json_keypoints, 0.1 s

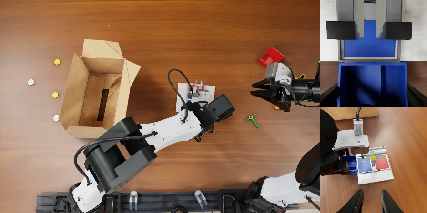R 300 -245 200, 25 78 -57, 95 -31 0, 20. L 260 -95 32, 31 -9 -95, -12 -99 6, 60. Camera 32 32 908, 30 -1 -95, -2 -100 0
{"right": {"points": [269.5, -338.7, 267.8, 280.4, -238.5, 199.7, 318.8, -250.9, 199.6]}, "left": {"points": [222.8, -84.2, 145.1, 255.2, -134.8, 33.9, 264.5, -55.8, 29.2]}}

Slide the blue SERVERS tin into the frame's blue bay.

{"right": {"points": [269.6, -338.7, 267.9, 281.0, -238.5, 199.9, 318.7, -250.7, 199.9]}, "left": {"points": [225.2, -85.3, 148.7, 259.9, -130.8, 37.9, 267.7, -63.5, 33.5]}}
